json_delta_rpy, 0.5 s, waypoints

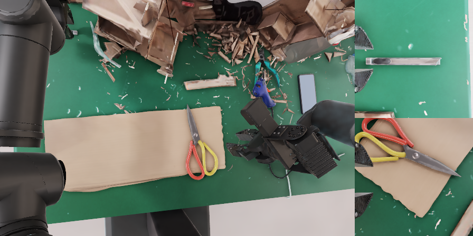R 221 -138 111, -3 7 -100, 64 -76 -7, 39. L 539 335 44, 0 -5 -100, 100 0 0, 31. Camera 282 200 695, 1 -26 -97, -1 -97 26

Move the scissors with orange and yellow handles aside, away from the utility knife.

{"right": {"position": {"x": -74.2, "y": 62.4, "z": -65.7}, "rotation": {"roll": -4.0, "pitch": -1.1, "yaw": -23.5}, "grip": 0.35}, "left": {"position": {"x": 3.0, "y": -5.6, "z": -15.0}, "rotation": {"roll": 0.3, "pitch": 0.4, "yaw": -0.1}, "grip": 0.28}}
